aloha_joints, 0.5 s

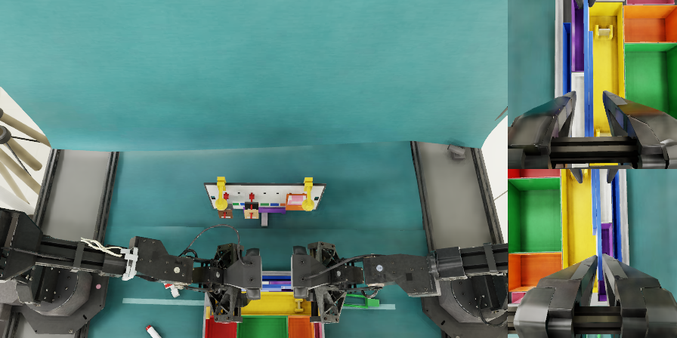R joints 1 -8 40 -1 23 2, -1 -77 136, 1 57 -82, 100 -1 1, 3. L joints -1 3 31 2 21 -3, -4 22 119, 0 -58 -82, -100 -1 0, 26. Camera -147 -4 1031, 42 3 -91, 2 -100 -2
[-0.013, 0.053, 0.540, 0.036, 0.362, -0.055, 0.42, 0.025, -0.135, 0.698, -0.011, 0.407, 0.031, 0.05]

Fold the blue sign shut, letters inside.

[-0.012, -0.039, 0.439, 0.026, 0.554, -0.044, 0.43, 0.025, -0.135, 0.698, -0.011, 0.409, 0.031, 0.00]
